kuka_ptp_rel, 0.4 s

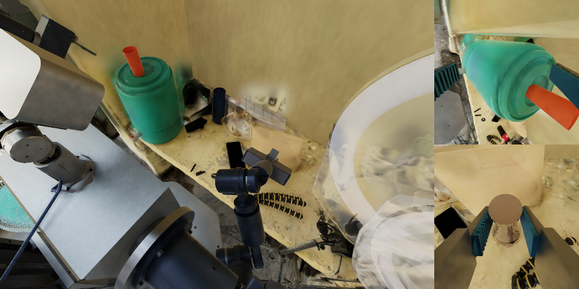R joints 120 -105 46 110 -21 -106 -146, 467 -234 754, 73 3 -69, 4 -100 0, 30. L joints 60 -55 -82 -126 -133 53 -109, 257 507 981, 57 2 -82, 82 0 57, 92. Camera 38 -279 1427, 43 33 -84, 60 -80 0

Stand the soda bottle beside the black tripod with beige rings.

R: PTP_REL {A1 0.08, A2 1.39, A3 -1.26, A4 0.18, A5 0.86, A6 0.35, A7 1.77}
R: GRIP(69.6)
